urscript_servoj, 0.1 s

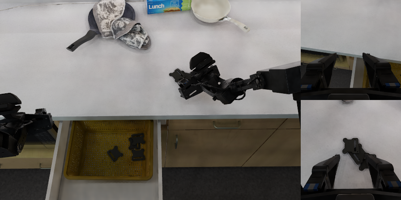R joints 16 52 10 -30 -26 10, 541 -105 38, 68 39 -62, 57 -82 10, 58. L joints 19 25 58 11 -47 -2, 369 383 115, 78 12 -61, 14 -99 0, 58. Camera -15 15 845, 50 1 -87, -1 -100 -2
servoj([0.2854, 0.9130, 0.1706, -0.5237, -0.4532, 0.1688]) # right
rq_move(33) # right
servoj([0.3232, 0.4315, 1.0093, 0.1836, -0.8153, -0.0337]) # left
rq_move(32) # left

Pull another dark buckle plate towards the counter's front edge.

rq_move(29) # right
servoj([0.3342, 0.4430, 1.0022, 0.1857, -0.8153, -0.0426]) # left
rq_move(30) # left
